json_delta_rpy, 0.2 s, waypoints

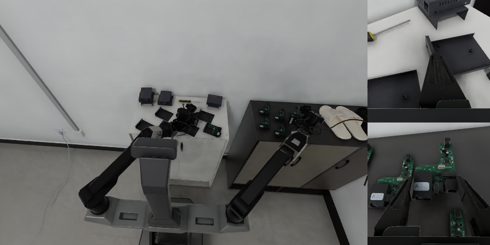R 529 -717 53, 90 -15 -41, -17 -99 -1, 58. L 528 -137 34, 77 -56 -31, -59 -81 0, 0. Camera -218 -93 934, 60 3 -80, 6 -100 0

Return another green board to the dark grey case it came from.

{"right": {"position": {"x": -2.7, "y": 50.8, "z": 13.7}, "rotation": {"roll": -0.3, "pitch": 0.1, "yaw": 7.6}, "grip": 0.42}, "left": {"position": {"x": 0.0, "y": 0.7, "z": -3.7}, "rotation": {"roll": 0.3, "pitch": 0.4, "yaw": 0.1}}}
